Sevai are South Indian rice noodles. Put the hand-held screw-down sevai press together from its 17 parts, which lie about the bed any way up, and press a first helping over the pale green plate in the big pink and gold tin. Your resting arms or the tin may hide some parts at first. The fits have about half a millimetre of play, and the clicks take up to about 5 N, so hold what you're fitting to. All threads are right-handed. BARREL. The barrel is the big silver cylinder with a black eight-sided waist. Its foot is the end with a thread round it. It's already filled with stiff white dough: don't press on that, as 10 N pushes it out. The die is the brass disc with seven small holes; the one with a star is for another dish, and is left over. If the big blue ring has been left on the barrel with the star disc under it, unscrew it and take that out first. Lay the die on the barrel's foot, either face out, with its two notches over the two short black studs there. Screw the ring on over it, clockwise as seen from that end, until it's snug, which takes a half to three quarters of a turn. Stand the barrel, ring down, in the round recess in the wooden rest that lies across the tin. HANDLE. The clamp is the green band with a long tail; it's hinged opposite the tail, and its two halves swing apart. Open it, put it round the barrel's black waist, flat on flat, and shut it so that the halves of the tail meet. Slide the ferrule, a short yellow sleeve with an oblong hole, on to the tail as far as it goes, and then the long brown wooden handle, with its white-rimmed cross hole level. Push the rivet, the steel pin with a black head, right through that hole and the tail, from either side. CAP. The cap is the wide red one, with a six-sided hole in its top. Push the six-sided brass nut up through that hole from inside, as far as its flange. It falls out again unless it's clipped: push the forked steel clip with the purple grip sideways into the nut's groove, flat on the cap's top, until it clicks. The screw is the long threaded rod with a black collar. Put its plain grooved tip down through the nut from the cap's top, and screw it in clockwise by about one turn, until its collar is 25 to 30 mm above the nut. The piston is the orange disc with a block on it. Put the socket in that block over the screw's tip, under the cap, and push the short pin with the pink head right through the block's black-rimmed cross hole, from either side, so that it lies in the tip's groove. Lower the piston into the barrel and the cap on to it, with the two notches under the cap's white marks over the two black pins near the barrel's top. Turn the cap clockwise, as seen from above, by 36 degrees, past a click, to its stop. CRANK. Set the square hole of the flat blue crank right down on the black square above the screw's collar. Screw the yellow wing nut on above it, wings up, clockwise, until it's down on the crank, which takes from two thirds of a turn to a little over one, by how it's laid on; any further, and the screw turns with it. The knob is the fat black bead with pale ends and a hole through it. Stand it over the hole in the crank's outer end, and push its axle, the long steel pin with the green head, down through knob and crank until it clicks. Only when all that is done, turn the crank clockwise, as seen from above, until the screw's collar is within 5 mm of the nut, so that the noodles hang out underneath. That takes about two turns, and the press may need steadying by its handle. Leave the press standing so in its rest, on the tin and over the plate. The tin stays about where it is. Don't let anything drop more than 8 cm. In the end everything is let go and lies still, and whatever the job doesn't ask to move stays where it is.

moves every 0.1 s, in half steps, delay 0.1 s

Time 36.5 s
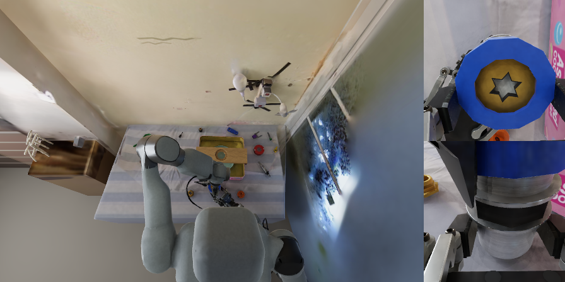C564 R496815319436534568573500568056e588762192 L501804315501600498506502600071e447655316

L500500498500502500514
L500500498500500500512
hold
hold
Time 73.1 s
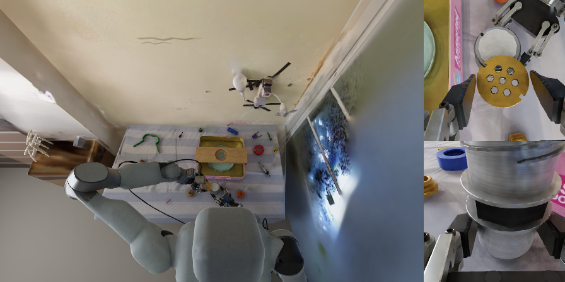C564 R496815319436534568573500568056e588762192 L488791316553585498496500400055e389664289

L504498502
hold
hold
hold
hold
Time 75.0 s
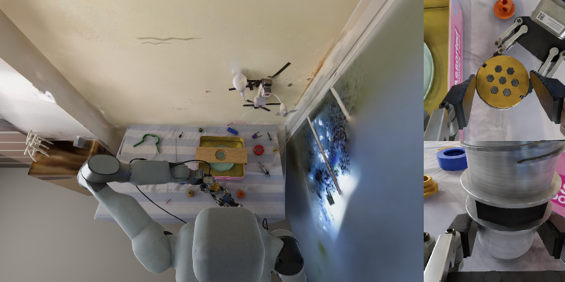C564 R496815319436534568573500568056e588762192 L499793315554584498497500400055e395666297

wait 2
L500502502
L500504502
L500504500
L500504500
L500506500
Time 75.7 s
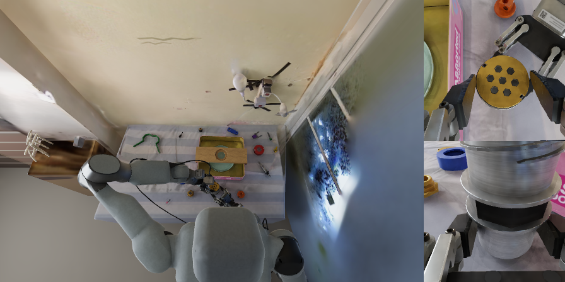C564 R496815319436534568573500568056e588762192 L499794316554584498497500400055e396667298

L500506500
L500504500
L500506500
L500506500
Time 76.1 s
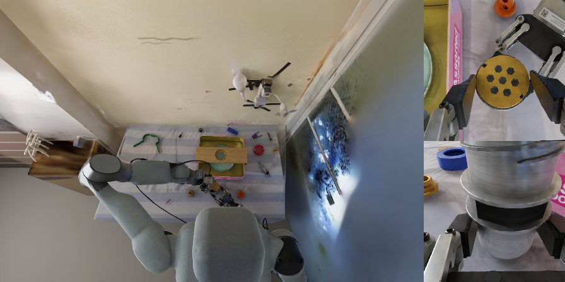C564 R496815319436534568573500568056e588762192 L499795316554584498497500400055e396667298

L498506500
L500500500
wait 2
L498500500
hold
L498500498500500500540
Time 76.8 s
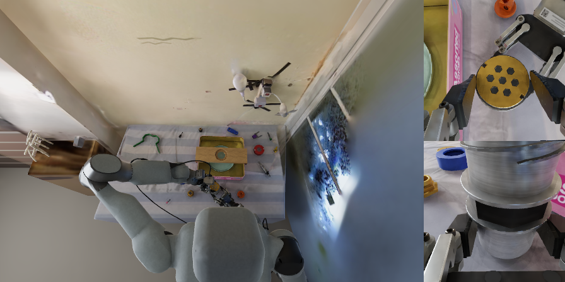C564 R496815319436535568573500568056e588762192 L500795316554584498497500400055e396668298

L498500500500500500540
L498500500500500500532
L500500500500500500513
hold
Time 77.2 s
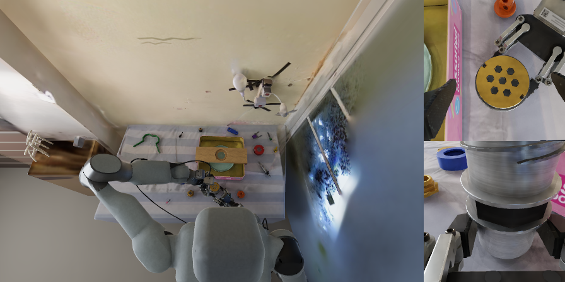C564 R496815319436535568573500568056e588762192 L500795316554584498497500400093e396667298

hold
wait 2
L490482501
L482466501
L461464512506512506500
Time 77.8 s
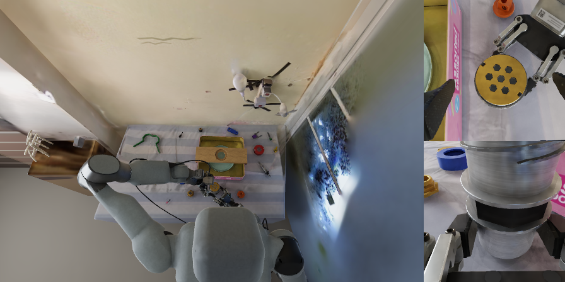C564 R496815319436535568573500568056e588762192 L498793315554584498497499400093e395666297

L445470516509526513500
L426498535515540519500
L411526542518550525500
L403540544518550529500
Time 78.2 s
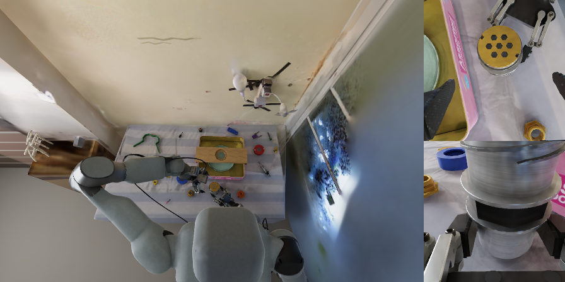C564 R496815319436535568573500568056e588762192 L483791319541591492468506406093e397658294

L405538542516552527500
L405536540516552527500
L405538542516552529500
L409536536516552527500
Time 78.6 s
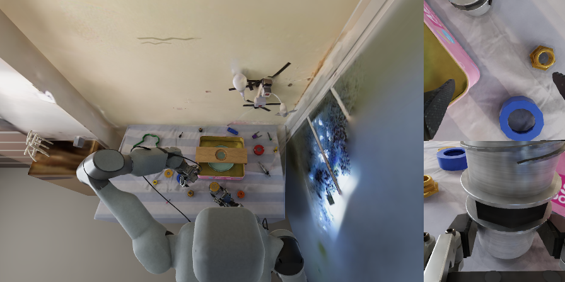C564 R496815319436535568573500568056e588762192 L466798327521597492436508423093e404654298

L412536534516550525500
L428532523511540521500
L445526516507530516500
L473514508503514508500
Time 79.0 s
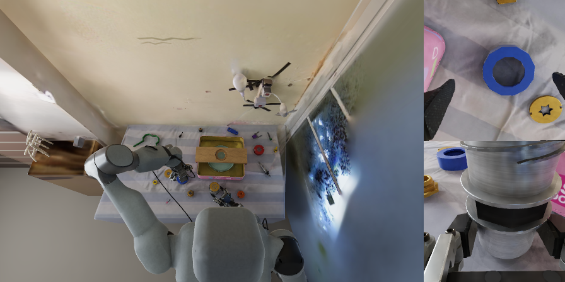C564 R496815319436535568573500568056e588762192 L448805334501600500412501452093e410653302

L492506497
hold
hold
L502520498
L502540496
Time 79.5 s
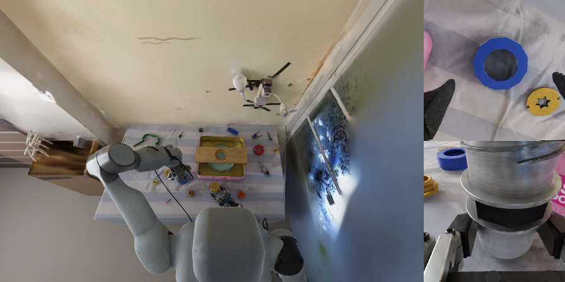C564 R496815319436534568573500568056e588762192 L448806334500600500412500452093e411655304

L500550494
L500552496
L500548498
L500542498
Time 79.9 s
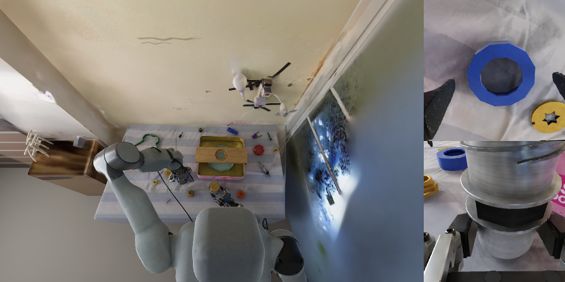C564 R496815319436534568573500568056e588762192 L447816333500600500412500452093e413660307

L500524500
L502508500
hold
hold
